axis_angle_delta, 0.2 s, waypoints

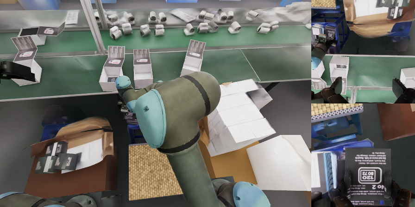R 538 102 -120, 0 0 -100, 21 98 0, 75. L 381 369 415, 48 1 -88, -3 100 -1, 87. Camera 74 9 737, 51 -8 -86, -10 -99 4

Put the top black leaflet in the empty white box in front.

right position: 1.1 0.6 6.5; rotation: 0.00 -0.01 -1.00 7.9; gripper: 6.5
